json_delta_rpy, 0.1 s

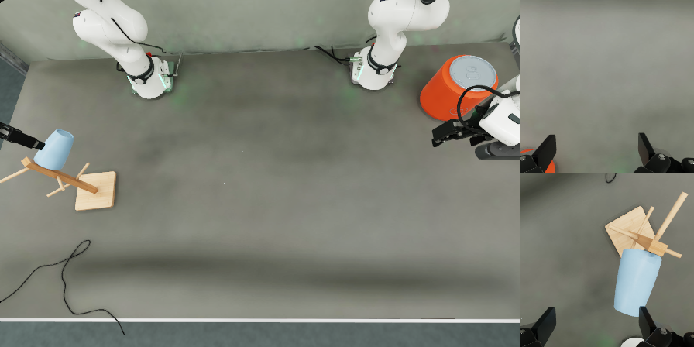R 503 -602 443, -7 7 -100, -39 -92 -3, 89. L 542 489 440, -5 -2 -100, 0 -100 2, 89. Camera 820 42 1047, -33 -4 -94, 1 100 -5

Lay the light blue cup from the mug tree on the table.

{"right": {"position": {"x": -2.4, "y": -9.1, "z": -4.1}, "rotation": {"roll": 0.2, "pitch": 0.6, "yaw": -1.9}, "grip": 1.00}}
